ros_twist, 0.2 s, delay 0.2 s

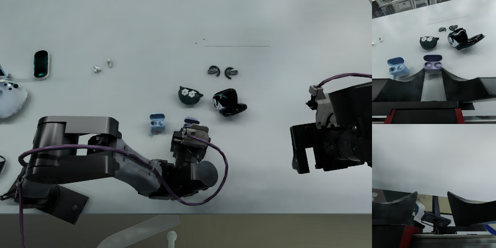R 286 -207 129, 33 17 -93, 48 -88 1, 86. L 302 105 23, 97 22 -12, 20 -97 -14, 45. Camera 4 2 706, 42 16 -89, 35 -94 -1

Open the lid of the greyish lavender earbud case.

right_twist: {linear: {x: 0.001, y: 0.002, z: -0.003}, angular: {x: 0.01, y: -0.01, z: -0.01}}
right_gripper: {position: 0.087}
left_twist: {linear: {x: 0.005, y: 0.005, z: -0.019}, angular: {x: 0.02, y: 0.01, z: 0.00}}
left_gripper: {position: 0.029}
